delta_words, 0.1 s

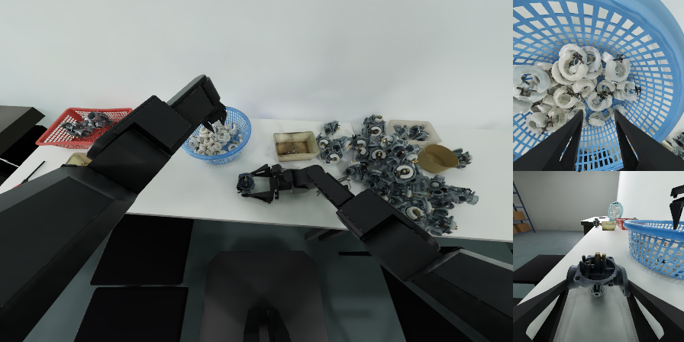R -18 522 255, -99 11 -3, -3 -1 100, 80. L -159 468 485, 10 99 11, 73 -15 67, 47. Base. Camera 557, 0 86 51, 100 0 0

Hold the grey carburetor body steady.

R right 0 close 6 L left 3 down 7 near 1 tipaway 0 open 1
